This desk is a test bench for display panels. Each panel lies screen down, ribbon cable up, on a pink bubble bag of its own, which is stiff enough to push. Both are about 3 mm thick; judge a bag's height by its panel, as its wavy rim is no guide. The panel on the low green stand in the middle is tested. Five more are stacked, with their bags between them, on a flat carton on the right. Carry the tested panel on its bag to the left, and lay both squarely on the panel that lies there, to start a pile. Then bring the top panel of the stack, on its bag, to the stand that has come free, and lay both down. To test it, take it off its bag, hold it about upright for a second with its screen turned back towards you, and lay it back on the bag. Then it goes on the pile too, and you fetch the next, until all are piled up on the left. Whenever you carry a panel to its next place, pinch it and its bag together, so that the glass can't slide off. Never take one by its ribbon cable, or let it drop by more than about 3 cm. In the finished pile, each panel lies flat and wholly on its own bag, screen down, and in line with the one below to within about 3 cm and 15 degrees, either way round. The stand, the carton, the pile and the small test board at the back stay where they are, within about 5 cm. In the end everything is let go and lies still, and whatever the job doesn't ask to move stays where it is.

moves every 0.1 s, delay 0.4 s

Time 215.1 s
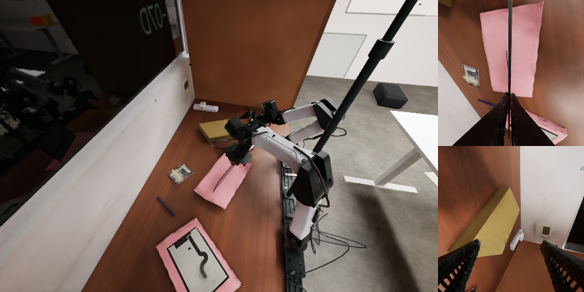C546 R535674459412543520460410517089 L514661372482597515580523444003

L500495505502501498497
L501497503
L501499501
L501499501
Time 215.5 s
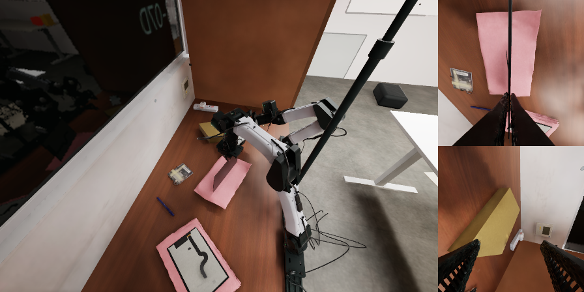C546 R535674459412543520460410517089 L509660377496600507582507444003

hold
hold
hold
hold
hold
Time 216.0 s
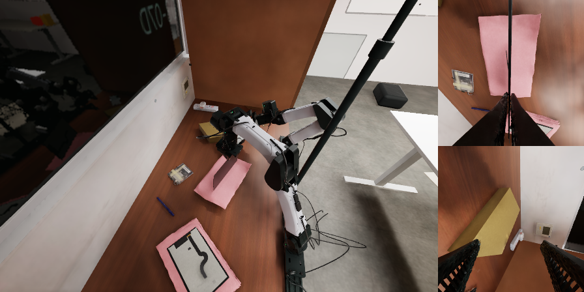C546 R535674459412543520460410517089 L509659378497600508582507443003

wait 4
L501499499501500501497
L501500499502500502497
L506501495505500508497
L510500491509499514497
L515493485512498519497
L517489483514498523497
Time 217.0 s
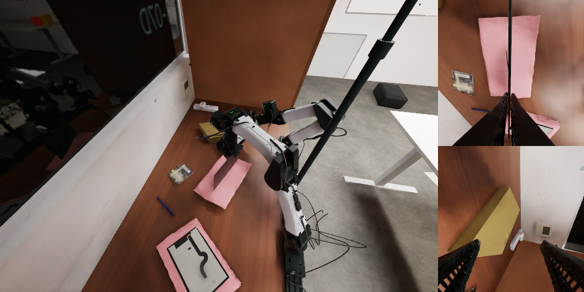C546 R535674459412543520460410517089 L509659378498600509582507443003

L518496484513497523497
L517505483511496522497
L514513483511495522497
L512515483511495523497
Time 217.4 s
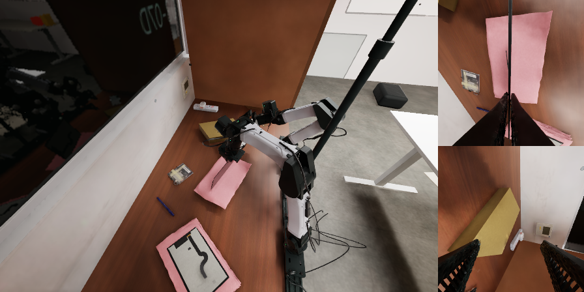C546 R535674459412543520460410517089 L510663378484596521580525445003

L511516484511494523497
L509517484511494523497
L506520485511493523497
L505522484511493523497
